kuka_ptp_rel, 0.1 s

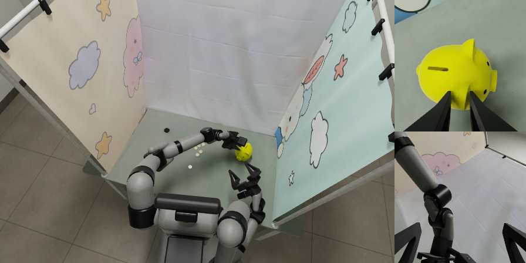R joints 58 4 36 -146 23 -56 -65, 246 -195 282, 67 64 37, 19 -63 75, 89. L joints -40 1 -58 -74 -8 14 -55, 439 -230 106, -11 -66 -74, -90 39 -22, 19. Camera -147 -32 1242, 51 3 -86, 8 -100 1

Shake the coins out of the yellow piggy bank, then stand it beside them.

R: PTP_REL {A1 -0.82, A2 -0.76, A3 -0.55, A4 0.32, A5 -0.18, A6 0.82, A7 -1.49}
L: PTP_REL {A1 -0.31, A2 1.25, A3 -0.01, A4 -1.46, A5 0.67, A6 0.48, A7 0.03}
L: GRIP(0.0)
